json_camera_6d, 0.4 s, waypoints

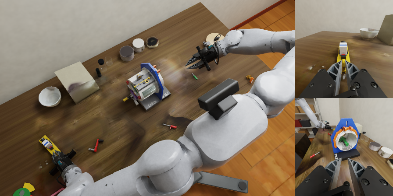R 206 -161 1130, -85 42 31, -29 -87 40, 16. L -454 271 1097, -69 -40 61, 66 -68 31, 7. Camera 1134, 0 -42 -91
{"right": {"position": [0.206, -0.161, 1.130], "rotation": [-0.439, -0.250, -0.863, -0.286, -0.872, 0.398], "gripper": 0.016}, "left": {"position": [-0.454, 0.271, 1.097], "rotation": [-0.290, -0.616, -0.733, 0.663, -0.682, 0.311], "gripper": 0.007}}

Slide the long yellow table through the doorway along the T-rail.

{"right": {"position": [0.206, -0.161, 1.130], "rotation": [-0.439, -0.248, -0.864, -0.286, -0.873, 0.396], "gripper": 0.017}, "left": {"position": [-0.453, 0.268, 1.094], "rotation": [-0.290, -0.615, -0.733, 0.663, -0.681, 0.310], "gripper": 0.000}}
